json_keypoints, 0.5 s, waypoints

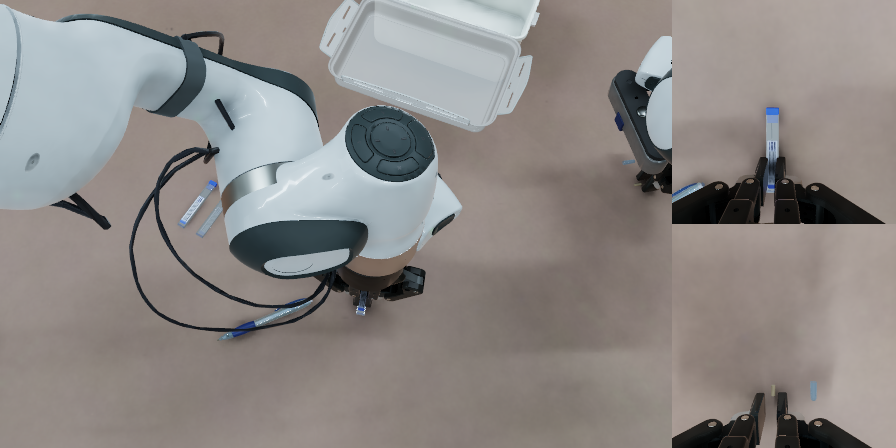R 443 -429 17, 0 -1 -100, 98 18 0, 14. L 278 -46 13, 0 1 -100, -18 -98 -1, 10. Camera 0 -3 799, 43 -1 -90, 0 -100 1
{"right": {"points": [443.2, -428.5, 136.6, 426.4, -432.4, 16.6, 459.9, -426.3, 16.5]}, "left": {"points": [277.8, -46.2, 133.0, 275.1, -60.3, 13.0, 280.5, -30.7, 13.1]}}

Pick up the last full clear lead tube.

{"right": {"points": [442.9, -428.3, 136.5, 426.6, -432.1, 16.5, 459.6, -426.1, 16.5]}, "left": {"points": [276.2, -44.1, 135.0, 273.4, -57.5, 15.0, 278.5, -29.0, 15.1]}}
